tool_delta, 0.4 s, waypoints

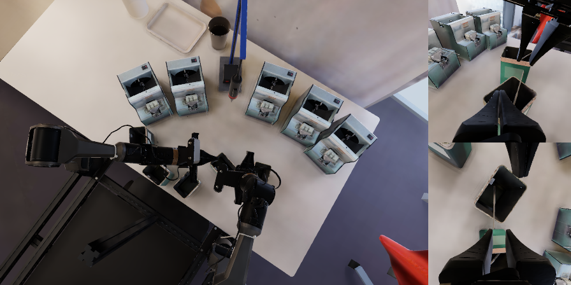R 89 811 41, -11 96 26, 23 -22 95, 15. L 8 822 89, 90 43 -1, -2 1 -100, 0. Camera 989, 1 98 17, 100 -1 0

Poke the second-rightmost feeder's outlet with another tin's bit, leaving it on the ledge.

R505493497502502499499 L500500500500500500500
